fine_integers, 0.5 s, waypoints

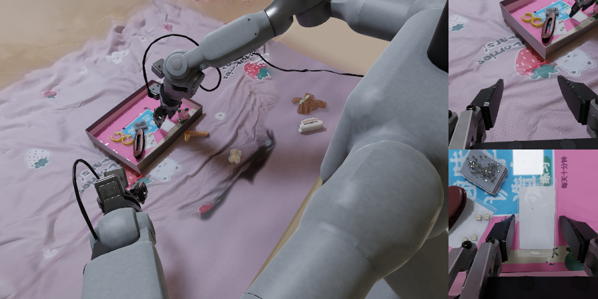R 646 -17 13, 34 0 -94, 0 -100 0, 53. L 479 281 139, 64 -37 -67, -50 -86 0, 60. Camera 18 476 858, 37 -49 -79, -79 -61 0
64553,-1690,1254,30899,-17,5433,5255,47852,28100,13894,25996,-7026,11571,5958

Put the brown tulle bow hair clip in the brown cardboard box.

62480,-4034,6971,31101,2069,5349,5312,47799,28137,13816,25997,-7027,11569,6024
